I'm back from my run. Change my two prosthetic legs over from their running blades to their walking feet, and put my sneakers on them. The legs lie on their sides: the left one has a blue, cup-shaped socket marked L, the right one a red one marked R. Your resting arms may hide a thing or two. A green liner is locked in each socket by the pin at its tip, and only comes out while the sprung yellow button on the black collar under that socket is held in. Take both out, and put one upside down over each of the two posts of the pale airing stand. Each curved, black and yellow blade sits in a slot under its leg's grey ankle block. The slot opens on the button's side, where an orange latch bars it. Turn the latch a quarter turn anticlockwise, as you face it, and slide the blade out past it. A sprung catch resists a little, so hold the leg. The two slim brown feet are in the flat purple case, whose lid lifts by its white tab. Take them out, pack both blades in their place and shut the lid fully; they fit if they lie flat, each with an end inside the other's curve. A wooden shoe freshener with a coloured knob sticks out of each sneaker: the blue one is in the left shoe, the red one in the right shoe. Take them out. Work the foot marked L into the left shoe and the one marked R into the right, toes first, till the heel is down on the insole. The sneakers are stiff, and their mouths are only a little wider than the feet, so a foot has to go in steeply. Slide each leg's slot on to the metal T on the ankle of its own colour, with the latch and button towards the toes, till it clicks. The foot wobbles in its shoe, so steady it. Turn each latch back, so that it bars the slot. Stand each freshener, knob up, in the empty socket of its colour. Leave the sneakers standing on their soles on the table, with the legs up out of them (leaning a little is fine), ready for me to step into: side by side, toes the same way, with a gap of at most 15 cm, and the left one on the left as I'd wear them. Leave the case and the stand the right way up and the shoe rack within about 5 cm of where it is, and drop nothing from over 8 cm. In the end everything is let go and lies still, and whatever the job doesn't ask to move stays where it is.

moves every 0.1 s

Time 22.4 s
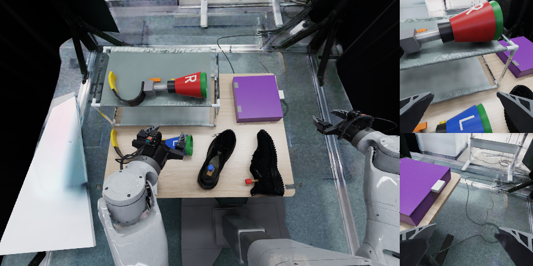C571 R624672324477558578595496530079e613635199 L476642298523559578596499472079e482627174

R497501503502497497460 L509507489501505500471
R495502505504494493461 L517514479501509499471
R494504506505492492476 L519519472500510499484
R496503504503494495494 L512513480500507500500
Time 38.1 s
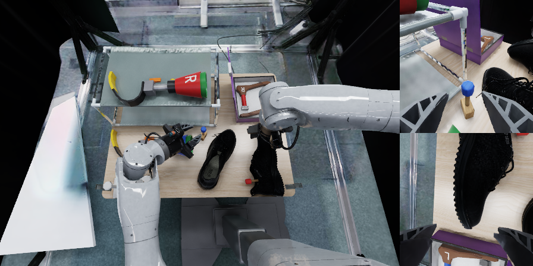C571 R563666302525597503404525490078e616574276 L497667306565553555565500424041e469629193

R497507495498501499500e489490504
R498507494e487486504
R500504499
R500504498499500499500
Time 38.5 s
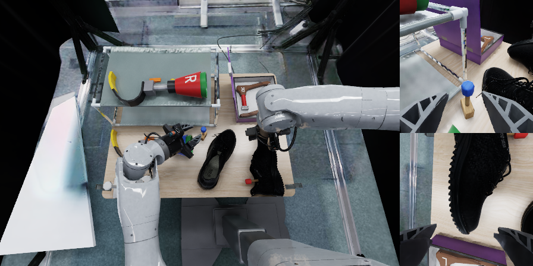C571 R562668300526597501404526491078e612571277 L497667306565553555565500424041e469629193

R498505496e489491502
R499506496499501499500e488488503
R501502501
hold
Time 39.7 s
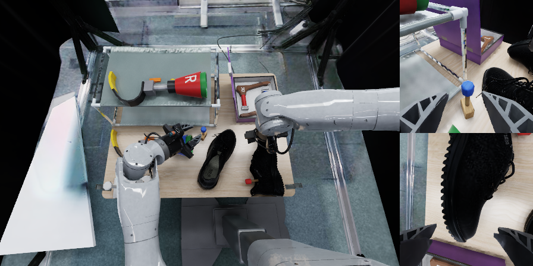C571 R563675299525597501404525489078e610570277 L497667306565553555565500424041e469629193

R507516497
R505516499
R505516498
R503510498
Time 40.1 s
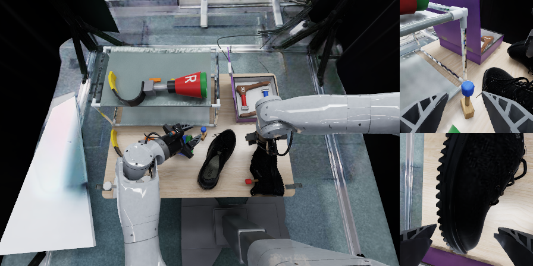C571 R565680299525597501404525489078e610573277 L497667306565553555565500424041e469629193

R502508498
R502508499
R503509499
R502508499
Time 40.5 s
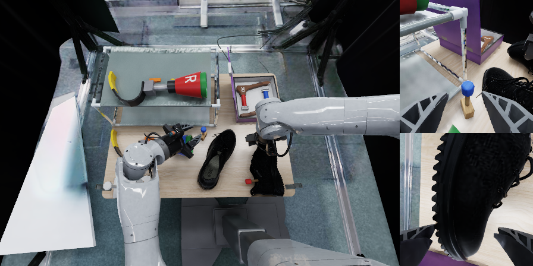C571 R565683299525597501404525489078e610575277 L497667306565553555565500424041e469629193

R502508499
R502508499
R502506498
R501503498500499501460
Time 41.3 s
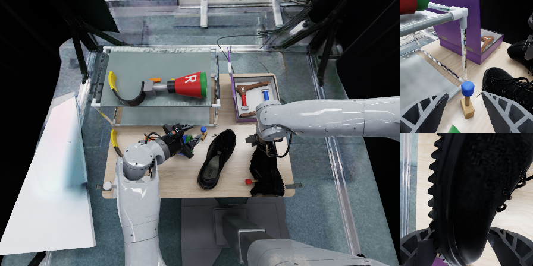C571 R566686299524597501404524489055e611576276 L497667306565553555565500424041e469629193

R501501499500500500460
hold
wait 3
R501477499499501502490
R502453500500501504490
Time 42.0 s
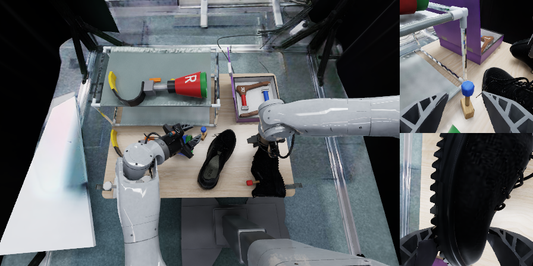C571 R567681297523597500403523489055e614574276 L497667306565553555565500424041e469629193

R501460506502501511490
R502479507502503518490
R508493502500504519490
R507496503501504519490
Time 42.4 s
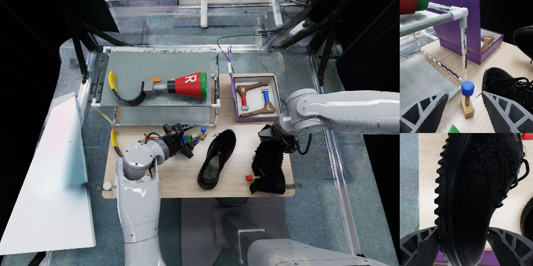C571 R569673299499600502400499493054e631568270 L497667306565553555565500424041e469629193

R505498502501504520490
R504499500500504520490e541511473
R505500500499504520490e537513472
R504500500499504520490
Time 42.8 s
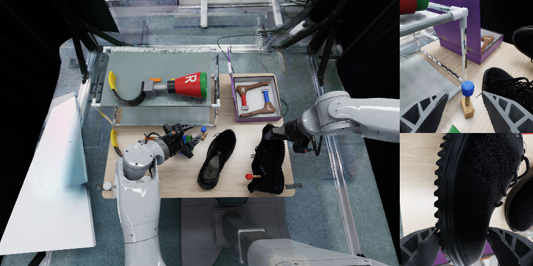C571 R570673300470595503405470498054e647572260 L497667306565553555565500424041e469629193

R507500500500505519490
R507500501500505519490
R508501501500504519490
R508501502501504519490
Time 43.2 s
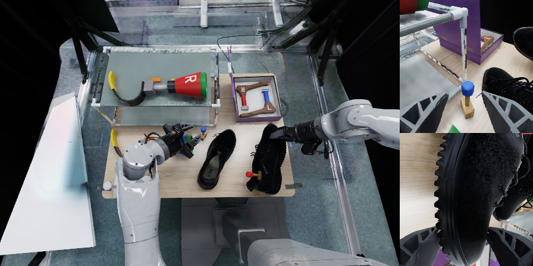C571 R572674300444583507417444502054e655575250 L497667306565553555565500424041e469629193

R509501502500504519490
R508501502500504519490
R508501503500505518490
R508501502500504517490
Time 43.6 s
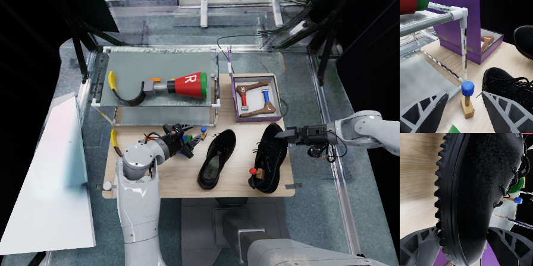C571 R575674300424564511436423505054e659579244 L497667306565553555565500424041e469629193

R506501502500503511490
R506502502499503511490
R504498503500503515490
R504501502500502511490e498515496
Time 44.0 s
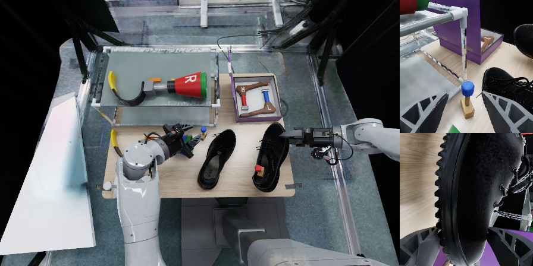C571 R577674301414549515451413507054e658583243 L497667306565553555565500424041e469629193

R501501501500501504490e499510496
R498498502
R498497502
R498496502
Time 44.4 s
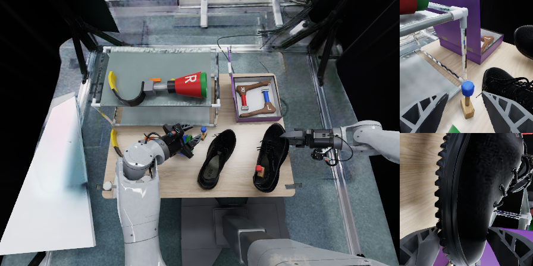C571 R578675301413548515453412508054e658585242 L497667306565553555565500424041e469629193

R498496502
R498497502
R499498502
R499498502
R499497502
R498497502
R498497502
R498497501
R498497501
R498498502
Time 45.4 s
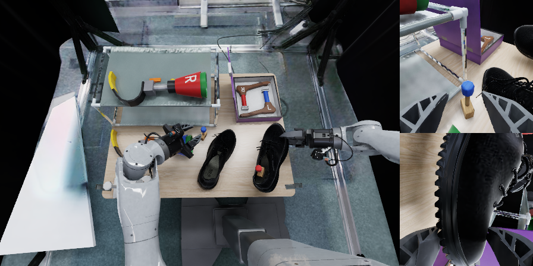C571 R577674301413548515453412508054e658586243 L497667306565553555565500424041e468629193

R499498502
R499498502
R499497502
R499497502
R501504500498494504490 L502499497502508503536
R503511499495489506490 L505499495505515506536
R504517500495492503490 L505500495505517508522
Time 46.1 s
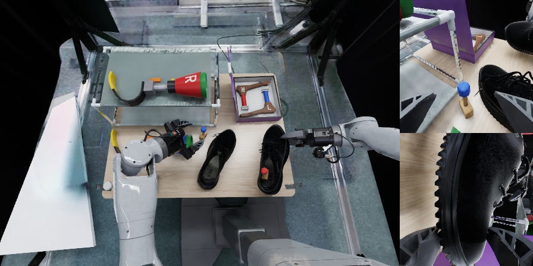C571 R578677300410543505457410507054e654589246 L498667305569554548553507415075e465627195

R503515501497495502490 L506501494505517507500
R501512500498497501490 L506500495505517507500
R500511501 L506501495505517507500
R498509500 L506500495505518507500e479487516
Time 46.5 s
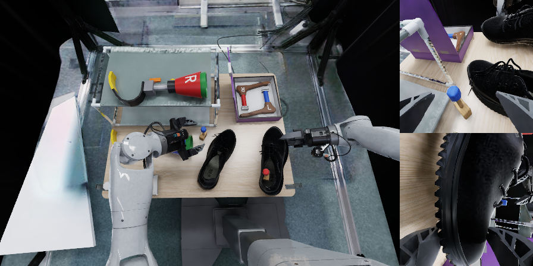C571 R579682300409542501458410508054e649593250 L501666302574558534528519406077e459624201

R498510500 L506501495505518508500e478485516
R498506501500500501526 L505501494505517508500
R499501501500500500526 L506501494505517507500
R502503500500500500520 L506501495505517507500
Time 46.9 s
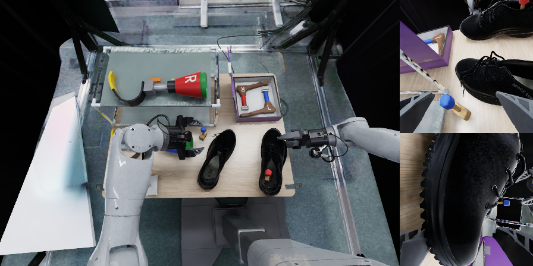C571 R579684300409542501458409508076e648595250 L503666299574564520501528404077e453620207

R505506500 L506500495505518507500e482483519
R507510499 L506500495505518507500e479479519
R507510499 L504501494505517508500
R509506499 L506500494505517507500
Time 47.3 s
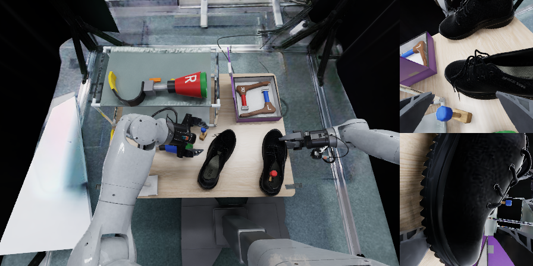C571 R582687299409541501459409508078e646597250 L505666297571571506474534410077e447614215

R512503498 L506499494505518507500
R514501498 L506499495505518508500e489484519
R515501499 L506499496506517507500e488481519
R515501499 L505500494506518508500
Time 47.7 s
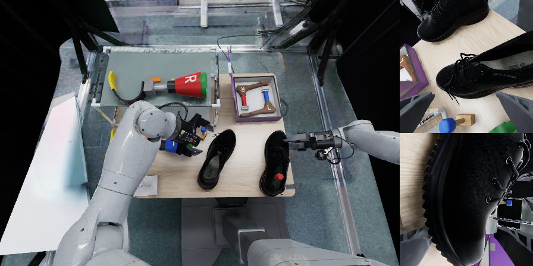C571 R587687298409541501459409508078e647597250 L506666294562578495448537423077e445609222

R514501499 L507500494505518507500
R515501499 L508498495505518506500
R514500498 L508498495506518507500e496487517
R515488499 L508498495506518507500e494483518
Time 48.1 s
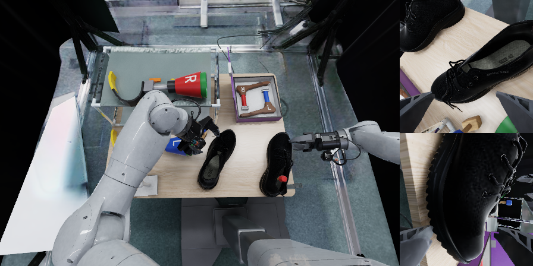C571 R592687297409541501459409508078e648596249 L509665292552584487426536443077e445607228

R516476500 L505499494505518508500
R516469503 L506499494505518507500
R513471503 L508499496505516505500
R509480502 L506499497504510504500e496487511
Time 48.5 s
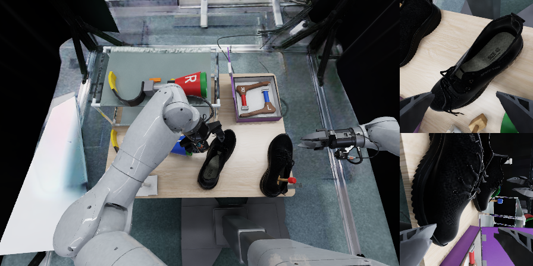C571 R598676297409541501459409508078e655589245 L511665290540590482413532464077e446605233

R504491501 L506499496504512505500e495484513
L502500495505517507500
L506499495505518507500
L508498495505518507500
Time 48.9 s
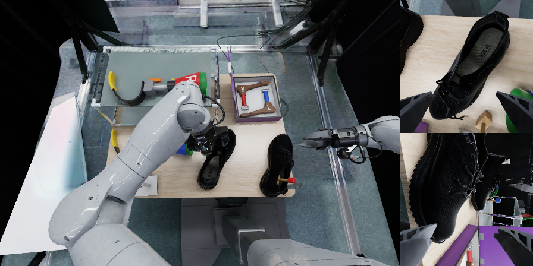C571 R598675297409541501459409508078e656587245 L512665288527594481404525486077e446601238

L509498494506518506500e502489515
L507499494506518507500e501486516
L505499494505518507500
L506499495505518507500
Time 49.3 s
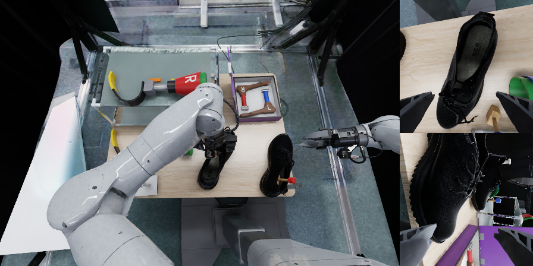C571 R598675297409542501459409508078e656587245 L514665286513598484402515513077e447597243

Re498496505 L507499495505517507500
Re498496505 L506499495504515506500
L504499496504512505500
R498499502 L504499497504511504500
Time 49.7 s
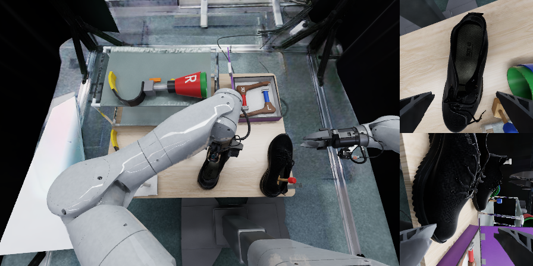C571 R599675297409542501458410508078e656586246 L515664284502599489406506533077e448593248

R498499502 L505499496503512504500
L505499496503513505500e505487513
L503499498502508503500
hold
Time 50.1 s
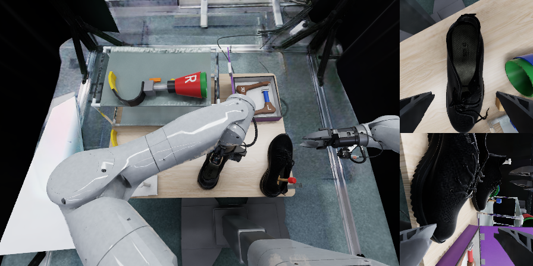C571 R598675297409542501458409508078e656586246 L517664283496600492411500545077e450590252

hold
hold
hold
R499498492498506496472 L501513498
R498495485496512492472 L501526497500499500500
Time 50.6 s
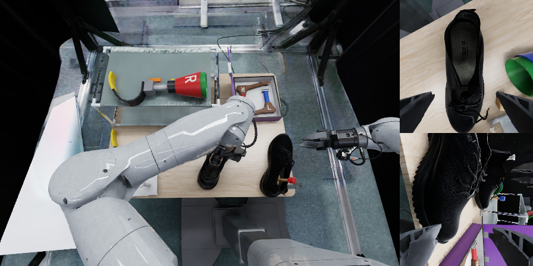C571 R598676296412547506454412513059e658584242 L517667284496600493411500545077e450591252

R497490479494512492484 L500530495
R494489479493510492500 L500527496e502501502
R490491480491507491500 L500524497e502496504
R488493481489505491500 L496523498
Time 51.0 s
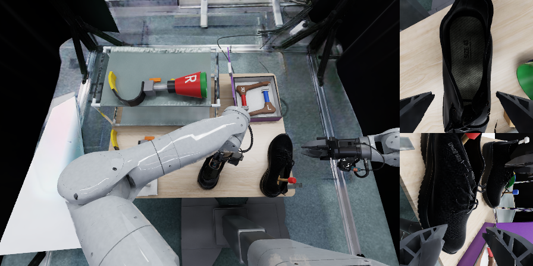C571 R596674288421560511445422531050e666575231 L517678282497600493410500544077e451593252

R487492479487503492500 L498514498500500501460
R488492478486501492500 L500505497499500500460
R489491476485499494500 L501501499500499500460e500486508
R489490475485498495500 L502501499500499499460e500483510
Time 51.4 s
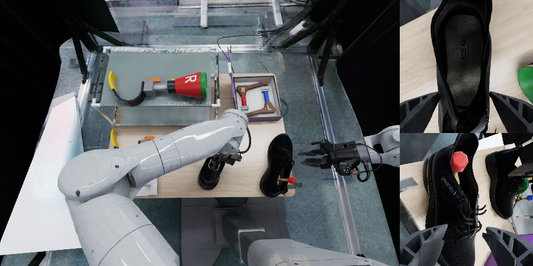C571 R592671278428569497438438548050e667572229 L516680282496600493410499544060e451592253

R492488472485498495500 L501500499500501500460
R494484470485497497500 L501500499499501500460
R496483468484496498500 L502490499
R496484468484496498500 L502479499500499500490e498480507
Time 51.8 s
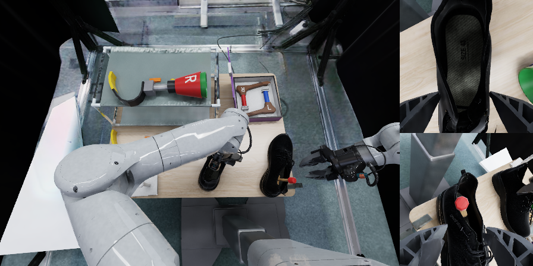C571 R589665265432570478433454559050e668570228 L517678281496600491410500544060e452589255

R497490482492498499500 L510482510501492500490e505480514
R499497496 L516490518501486500490
L518496519501486500490
L516498517501488500490
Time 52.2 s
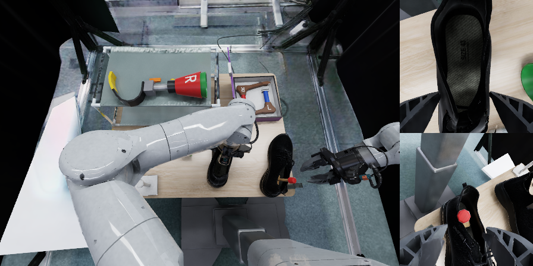C571 R588663263432569474433457560050e668569228 L523674286498600491404500528060e456584260

L514499514501490500490
L508499509501494500490e509492510
L504503506500496500490e507492508
L501506505
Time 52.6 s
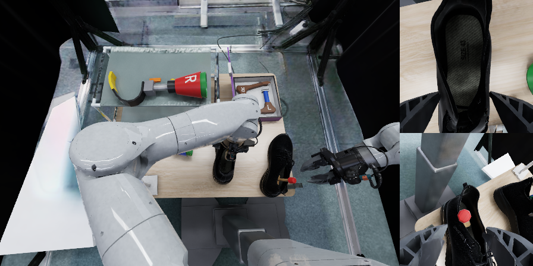C571 R589664263433569474433457560050e668569228 L526675289499600492402500520060e459583263

L502508504500498501490
L503507502500498500490
L502505501
L501504501
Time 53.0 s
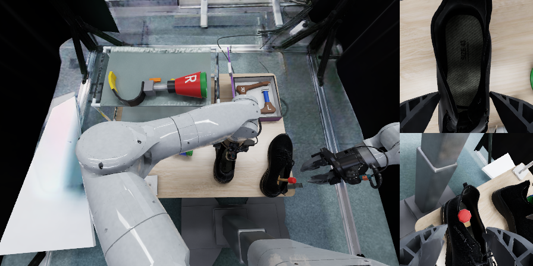C571 R589664263433569474433457560050e668569228 L527677290499600492402500518060e460584264

L501505501e503496503
L501506500e503496504
L499505502
L500502502500499500518
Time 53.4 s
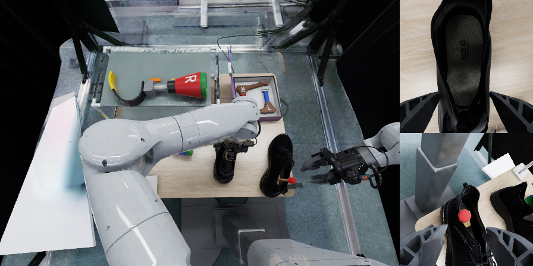C571 R589664263433569474433457560050e668569228 L527679290499600491402500518061e461584265

L500500501500499500518
L500500501500499500514
hold
hold
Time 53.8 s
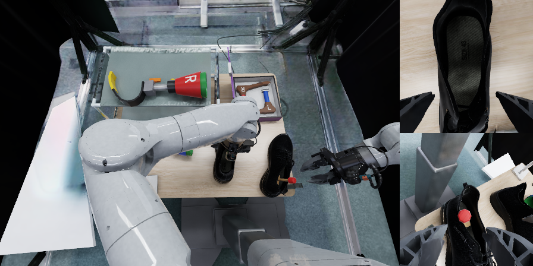C571 R589664263433569474433457560050e668570229 L527679290499600491401500517077e461583265

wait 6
R492508495497498500500 L501487501
R486515492495497500500 L501477502
R485516491494497500500 L501474504
R493510495496499500500 L500485503
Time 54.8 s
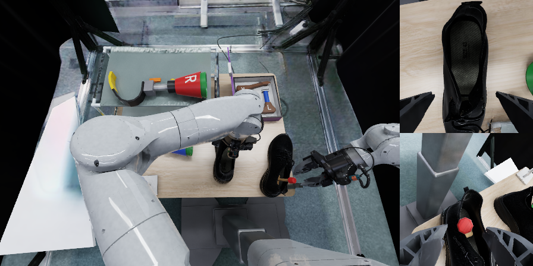C571 R584668260433567468431460560050e665572234 L527672291499600491401500516077e460580265

R495507497 L500488502
R495507498 L499487501
R495506497 L500487502e499485503
R496505497 L500489502e500484503
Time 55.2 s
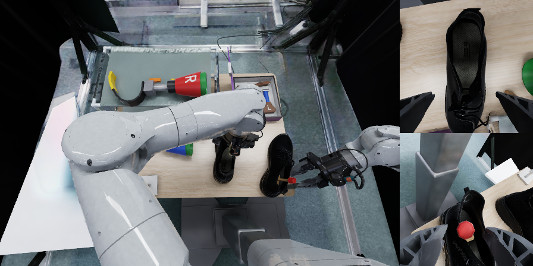C571 R582670259433567468431460560050e664573236 L527667291499600491401500516077e460577265

R496504498 L498492501
R496504498 L500494500
R497503499 L499495499
R498503499 L499494500
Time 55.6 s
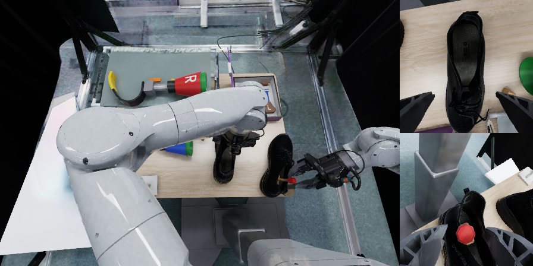C571 R581671258433567467431460560050e664573237 L527665291499600491401500516077e460574266

R498503499 L499494500e501488502
R497504499 L499494501e501487502
R498503499500500500460 L499497500
R500501500500500500460
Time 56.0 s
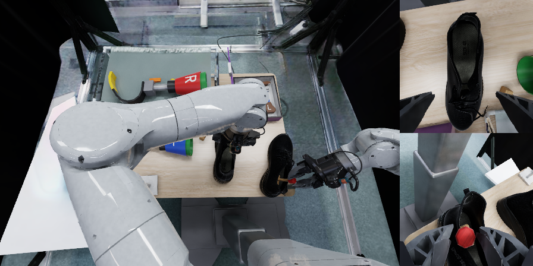C571 R580672258433567467431460560029e664574238 L527663292499600492401500516077e460571266

R501501501500500499465
R500501501500500499478
R500501501500500500478
R501501501500500500478
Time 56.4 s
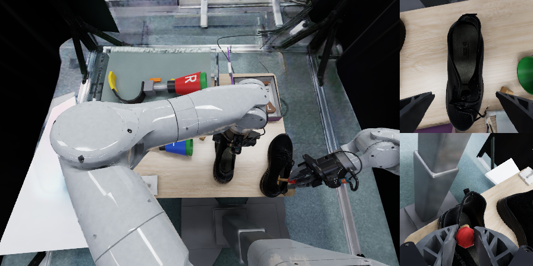C571 R580672258433567467431460560022e664574238 L527663292499600491401500516077e460571266

R501501501
R500501500
R500501500
hold
R499486502499500492490 L486500500
R497472502497500485490 L473500500
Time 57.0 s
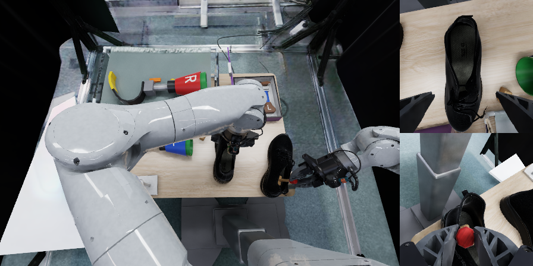C571 R580669258439571466428468562022e664572238 L524663291499600491401500517077e458570265

R495472504499499490490 L475500501
R494472506500499492490 L480500500
R495467505499500489490 L478500500
R492461507500499489490 L474500500
